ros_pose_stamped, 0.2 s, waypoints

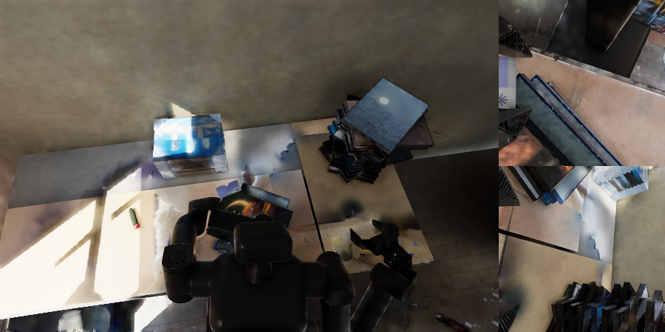R 264 -450 306, 75 30 -59, 36 -93 -2, 103. L 116 -38 149, -4 7 -100, 91 42 0, 63. Camera -101 36 1538, 46 -1 -89, 1 -100 1
right_pose: {position: {x: 0.2635, y: -0.4498, z: 0.3063}, orientation: {x: -0.877, y: -0.160, z: -0.445, w: 0.091}}
right_gripper: {position: 0.1030}
left_pose: {position: {x: 0.1163, y: -0.0383, z: 0.1491}, orientation: {x: -0.538, y: -0.842, z: -0.020, w: 0.036}}
left_gripper: {position: 0.0627}

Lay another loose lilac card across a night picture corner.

left_pose: {position: {x: 0.1188, y: -0.0394, z: 0.1388}, orientation: {x: -0.538, y: -0.842, z: -0.022, w: 0.036}}
left_gripper: {position: 0.0576}
